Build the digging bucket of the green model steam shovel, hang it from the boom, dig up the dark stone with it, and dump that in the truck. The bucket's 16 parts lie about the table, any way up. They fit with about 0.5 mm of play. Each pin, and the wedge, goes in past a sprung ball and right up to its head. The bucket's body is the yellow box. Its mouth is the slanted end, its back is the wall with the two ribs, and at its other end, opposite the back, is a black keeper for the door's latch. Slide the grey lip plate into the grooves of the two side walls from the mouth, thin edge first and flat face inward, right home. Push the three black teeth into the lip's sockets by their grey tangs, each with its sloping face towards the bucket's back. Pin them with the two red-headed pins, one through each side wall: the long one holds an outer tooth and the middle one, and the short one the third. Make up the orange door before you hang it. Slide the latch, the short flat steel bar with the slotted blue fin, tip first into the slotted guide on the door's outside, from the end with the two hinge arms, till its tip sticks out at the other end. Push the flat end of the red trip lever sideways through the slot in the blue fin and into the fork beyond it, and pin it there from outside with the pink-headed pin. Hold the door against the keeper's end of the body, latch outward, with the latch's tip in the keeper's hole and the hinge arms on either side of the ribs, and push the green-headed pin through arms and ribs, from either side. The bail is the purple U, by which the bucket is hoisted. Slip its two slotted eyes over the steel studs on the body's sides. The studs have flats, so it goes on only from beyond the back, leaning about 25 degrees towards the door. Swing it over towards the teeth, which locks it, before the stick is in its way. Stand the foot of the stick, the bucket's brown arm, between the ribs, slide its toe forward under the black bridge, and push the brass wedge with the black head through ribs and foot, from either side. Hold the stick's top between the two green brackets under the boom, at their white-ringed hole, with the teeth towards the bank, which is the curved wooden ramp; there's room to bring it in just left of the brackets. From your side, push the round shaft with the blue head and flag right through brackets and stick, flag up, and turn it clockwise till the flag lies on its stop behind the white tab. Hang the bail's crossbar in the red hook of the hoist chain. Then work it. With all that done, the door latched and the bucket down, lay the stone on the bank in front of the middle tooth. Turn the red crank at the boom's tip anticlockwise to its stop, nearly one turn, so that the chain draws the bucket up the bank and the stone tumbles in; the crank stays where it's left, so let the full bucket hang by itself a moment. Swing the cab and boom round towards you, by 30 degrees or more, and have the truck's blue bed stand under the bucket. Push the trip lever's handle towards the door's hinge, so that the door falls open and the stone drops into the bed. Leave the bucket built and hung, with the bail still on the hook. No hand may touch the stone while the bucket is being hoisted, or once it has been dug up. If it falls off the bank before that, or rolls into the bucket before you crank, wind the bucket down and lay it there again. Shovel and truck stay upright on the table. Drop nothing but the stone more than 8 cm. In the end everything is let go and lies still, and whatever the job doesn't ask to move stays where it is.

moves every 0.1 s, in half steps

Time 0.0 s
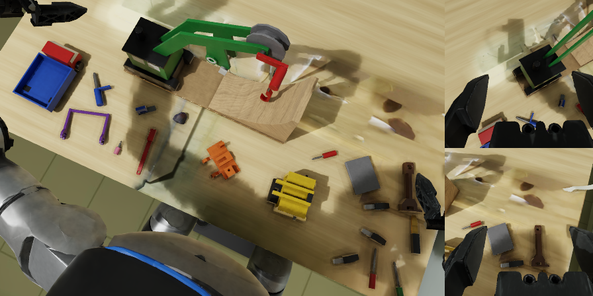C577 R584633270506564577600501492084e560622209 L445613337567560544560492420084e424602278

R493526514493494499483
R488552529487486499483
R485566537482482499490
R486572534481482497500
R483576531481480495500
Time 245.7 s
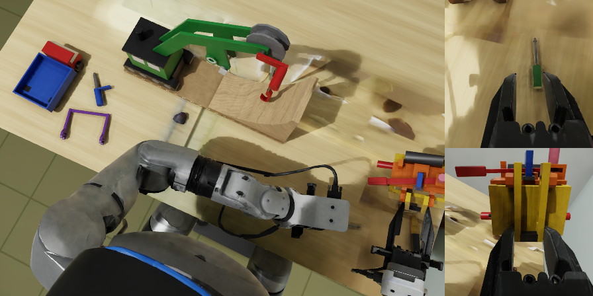C577 R575637261522488597585454474028e562608195 L553668256581558489487499401027e476634275

L496504486
L497504488
L496504486
L496504486
L496504486
L496504486
L496504486
L498502490
L499502492
L500500494
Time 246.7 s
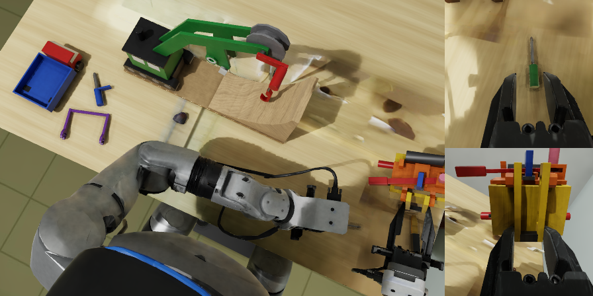C577 R575637261523488597585454474028e562608195 L553669255580558488486498401027e476634275

L500500496
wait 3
L505512491
L511522489502502499500
L510520492
L506520500
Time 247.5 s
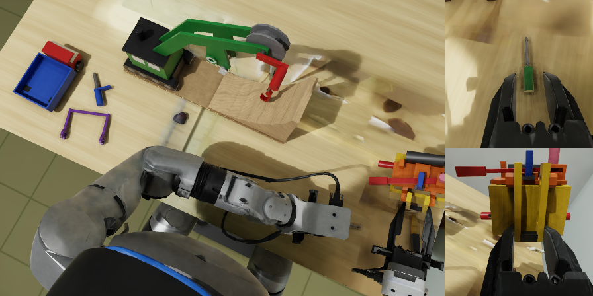C577 R575637261523488597585454474028e562608195 L554671253580558487485499401027e477635273

L504520500
L506520498
L504514498
L504512498
L504514498
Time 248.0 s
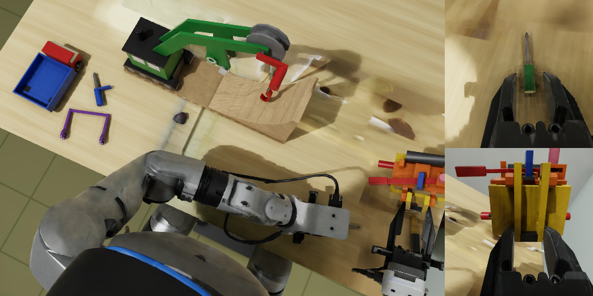C577 R575637261523488597585454474028e562608195 L555675252580558487485499401027e478635271

L504516498
L502516499
L502510499
L500506500
hold
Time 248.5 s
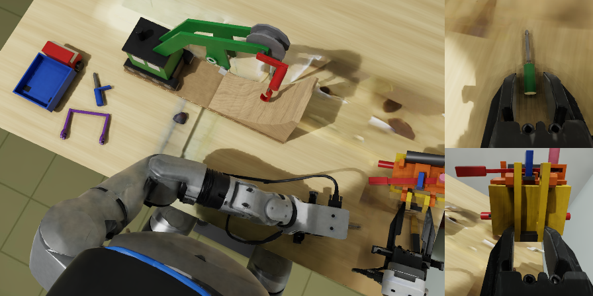C577 R575637261523488597585454474028e562608195 L556677252581558487485499401027e479636270

hold
hold
hold
L498502501501500502473
L498502501501500502473
L498502501501500502486
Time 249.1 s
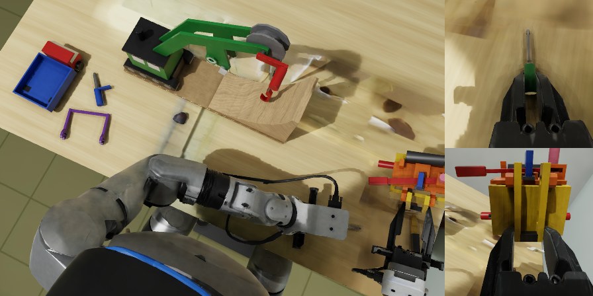C577 R575637261523488597585454474028e562608195 L556677252581557487485499401010e479636270

L498502501501500502490
L498502501501500502490
L498502501501500502490
hold
hold
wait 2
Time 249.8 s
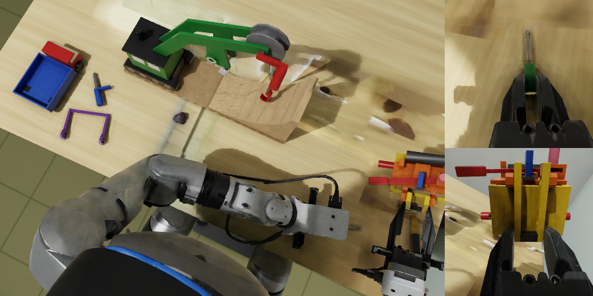C577 R575637261523488597585454474028e562607195 L556677252581558487484499401010e478636271

R499488513488498507490
R501476528476494514490
R500470537468494522490 L493472503
R498480536466496527490 L486444504
R498492522476498521490 L490444498
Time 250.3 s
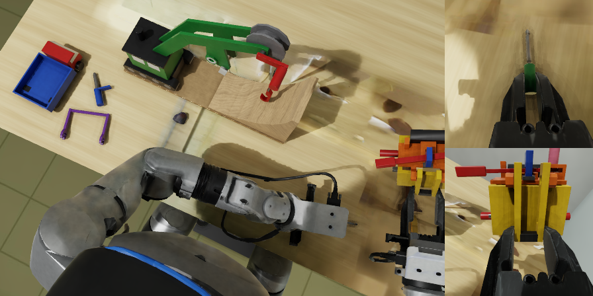C577 R576631267518507598589457486028e563594197 L553673254579560488485501401010e477635273

R498498516480498519490 L482440499497498493491
R496500517481496517490 L464442513497496493490
R500492520478496516490 L454434519499494492490
R495502519478496516490 L465426521497490488490
R496508517478496516490 L476422532499486483490
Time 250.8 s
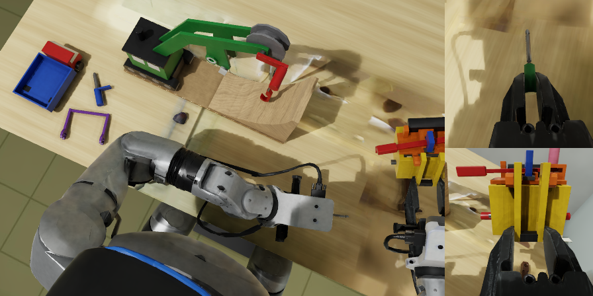C577 R575631270514525596594466495028e562587197 L545663258581558493490502401010e469633279

R493512514478494516490 L481422543499482483490
R493524509478494516490 L483422546499480483490
R491536504478494516490 L483422546499480483490
R490544502478494516490 L483422548501480482490
R489548500476494516490 L494430548502480484490e483496507
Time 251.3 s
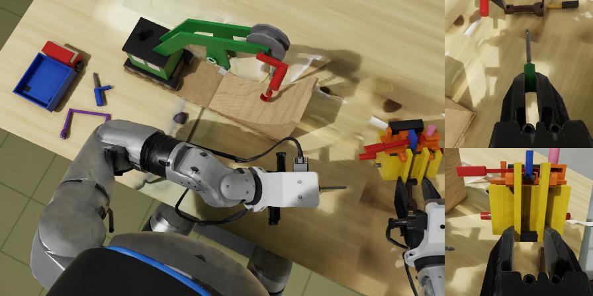C577 R573638271506542590597478504028e562586198 L540649268586551506504505400010e462630283

R491550499478494514490 L504440546502482484490e494498502
R493546499479494513490 L510452544501484487490
R496530500488496507490 L507468532500490489490
R496522502492496506490 L515480520500494494490
R496520502492496506490 L522486512500496496490
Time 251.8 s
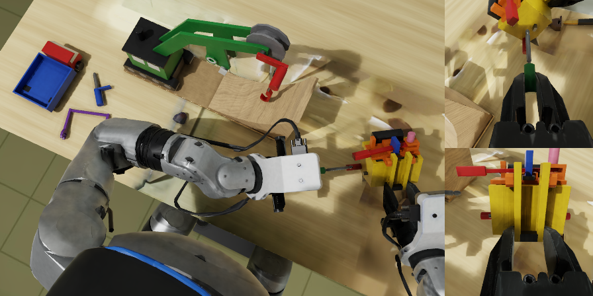C577 R571647269500554584599487509028e563589199 L541643274588546513512506401010e462630283

R494520502492496506490 L526488511
R497516503493498505490 L522492510
R495514504495498504490 L519494509
R495514504495496504490 L521492509
R497514503495496504490 L521490509
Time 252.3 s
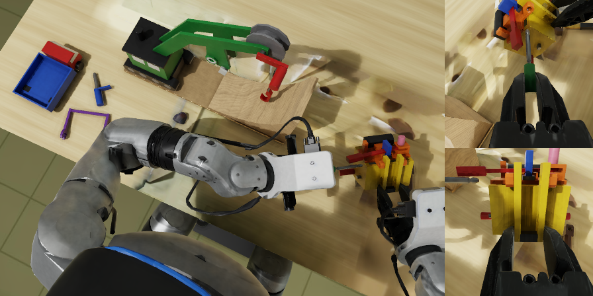C577 R570651268497559580599491511028e564591200 L545643274587547513512506401010e465629283

R497512503495496504490 L521490509498498494490
R498506505 L514490507498498494490
R498500505 L509490507500498494490
R498496505 L507488506500498494490
R498496505 L507488506
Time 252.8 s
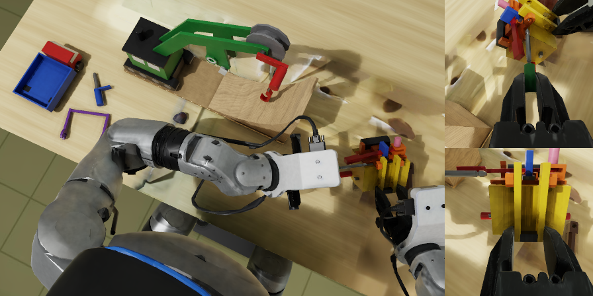C577 R570653268495562579599493512028e564592200 L546643275588546513512505401010e467629283

R498496505 L505488507
R498496505 L505488507
R498496505 L505488507
R498496505 L505488507
R498496505 L505488507
R500496504 L505488507
R500496504 L505488507
R500496504 L505490507
R500496504 L502492506
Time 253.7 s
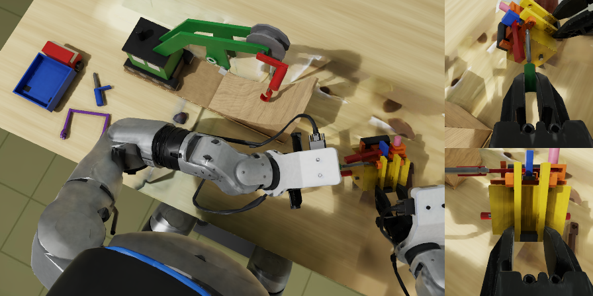C577 R570653269495561579599493512028e564592200 L547642275588545513513504401010e467629283

R499498503 L502496504
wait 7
L505502496508500503490
L510504492514502503490
L511510489518502506490
L510510494510502504490
